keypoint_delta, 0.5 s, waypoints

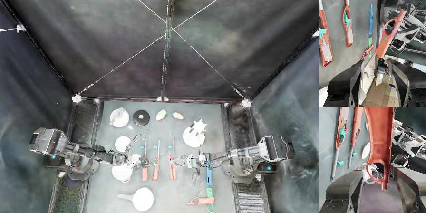R 101 1116 197, -91 41 -1, -39 -87 -31, 38. L -20 1113 174, 92 38 -6, 39 -92 8, 38. Camera 1264, 3 91 42, 100 -3 0

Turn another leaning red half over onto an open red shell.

R460526506457403487501401522 L499520490496407509541408519
